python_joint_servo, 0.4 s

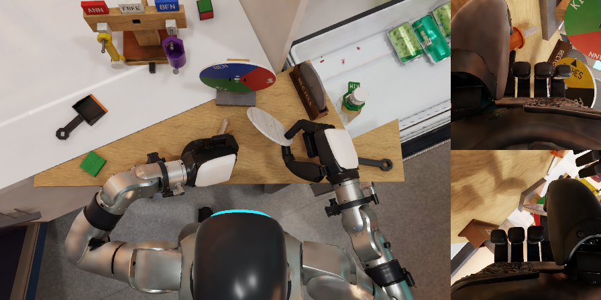R joints 40 -52 -13 -46 4 -2 -6, 245 -103 97, 33 94 -13, 90 -26 36, 5, tips -61 91 180, -67 113 184, -56 85 122, -74 95 116, -93 101 109. L joints -10 60 -2 -41 94 -56 15, 250 46 16, 56 -20 -80, 33 94 -1, 23, tips -24 -74 194, -26 -118 199, -29 -83 134, -49 -87 131, -70 -93 128. Camera 81 27 878, 18 0 -98, -1 -100 0
right.servo_j([0.703, -0.906, -0.218, -0.796, 0.073, -0.034, -0.113])
right.gripper.move(0.005)
right.move_thumb(-0.061, 0.091, 0.180)
right.move_index(-0.067, 0.113, 0.184)
right.move_middle(-0.056, 0.085, 0.122)
right.move_ring(-0.074, 0.095, 0.116)
right.move_little(-0.093, 0.101, 0.109)
left.servo_j([-0.183, 1.051, -0.028, -0.709, 1.636, -0.983, 0.256])
left.gripper.move(0.023)
left.move_thumb(-0.024, -0.074, 0.194)
left.move_index(-0.026, -0.118, 0.199)
left.move_middle(-0.029, -0.083, 0.134)
left.move_ring(-0.049, -0.087, 0.131)
left.move_little(-0.070, -0.093, 0.128)

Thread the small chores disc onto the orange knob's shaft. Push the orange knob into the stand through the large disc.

right.servo_j([0.274, -1.194, -0.264, -0.690, 0.586, 0.232, 0.169])
right.gripper.move(0.000)
left.servo_j([-0.233, 1.129, 0.047, -0.720, 1.435, -1.010, 0.177])
left.gripper.move(0.007)
